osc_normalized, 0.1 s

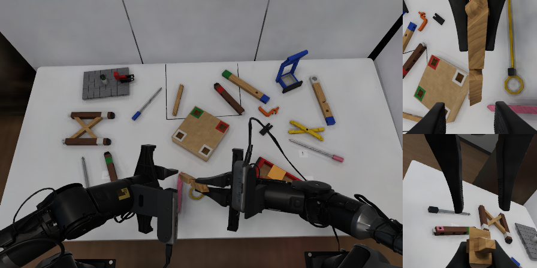R 168 11 259, 23 94 -23, 86 -9 49, 12. L 175 72 266, 39 -55 -74, -85 9 -51, 34. Camera 1 4 861, 43 1 -90, -3 -100 -2

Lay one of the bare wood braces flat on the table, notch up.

[0.000, 0.000, 0.000, 0.000, 0.000, 0.000, 1.00, 0.000, 0.000, 0.000, 0.013, 0.009, -0.001, 0.32]
